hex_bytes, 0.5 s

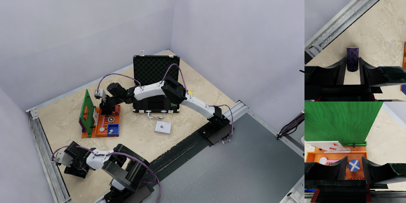R -299 941 673, -87 49 -4, -4 0 100, 50. L -355 953 309, -62 79 4, 6 0 100, 39. Camera 980, 1 78 62, 100 -1 0

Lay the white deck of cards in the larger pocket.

8307C64A07E26EB8A86A890F86E60777E828893B3B
